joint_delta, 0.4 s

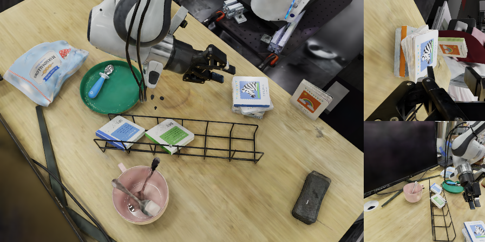R joints -8 27 7 -117 33 90 -63, 386 137 127, -65 60 -46, -30 36 88, 45. Camera 774 402 757, -30 -34 -89, -75 66 0

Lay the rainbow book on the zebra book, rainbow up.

R530454509466480547488509
